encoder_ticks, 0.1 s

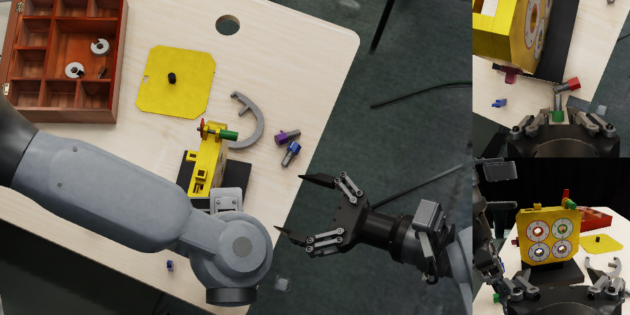R joints -40 61 -6 92 17 -14 -61, 418 81 117, 5 93 -36, 100 -5 0, 90. L joints -15 -46 81 -123 -152 -23 -74, 304 130 31, 14 7 -99, 42 -91 0, 28. Camera 108 33 1015, 35 15 -92, 40 -92 0
1588,2745,1977,3090,2238,1888,1349,90,1877,1529,2973,644,324,1788,1206,28

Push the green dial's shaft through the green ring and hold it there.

1588,2745,1977,3090,2238,1888,1349,90,1882,1521,2973,657,317,1788,1206,29
